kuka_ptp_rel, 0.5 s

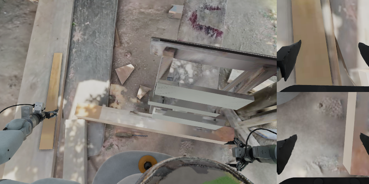R joints -102 -26 4 106 29 20 -16, 199 -386 267, 0 41 -91, 100 -1 0, 92. L joints 55 -18 22 -61 -79 2 14, 378 629 137, 55 0 -83, 0 -100 0, 85. Camera 125 52 1233, 36 3 -93, 9 -100 0

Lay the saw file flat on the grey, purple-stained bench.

R: GRIP(92.0)
L: PTP_REL {A1 4.13, A2 3.80, A3 3.08, A4 -6.62, A5 8.21, A6 -10.81, A7 4.23}
L: GRIP(38.7)
